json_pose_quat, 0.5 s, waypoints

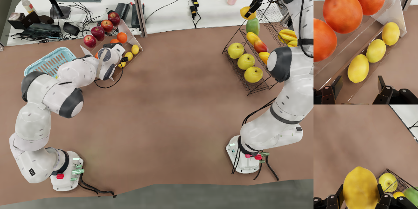R 638 -575 456, 2 26 -96, 86 -50 -12, 59. L 657 187 107, 53 -7 -85, -2 -100 6, 70. Camera -160 -21 1158, 40 -2 -92, -9 -100 -2
{"right": {"position": [0.638, -0.575, 0.456], "rotation": [0.111, -0.864, -0.485, -0.071], "gripper": 0.059}, "left": {"position": [0.657, 0.187, 0.107], "rotation": [0.033, 0.961, -0.003, 0.274], "gripper": 0.070}}

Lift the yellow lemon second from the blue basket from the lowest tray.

{"right": {"position": [0.669, -0.669, 0.459], "rotation": [-0.006, -0.844, -0.535, -0.039], "gripper": 0.018}, "left": {"position": [0.672, 0.187, 0.085], "rotation": [0.019, 0.960, 0.001, 0.278], "gripper": 0.069}}
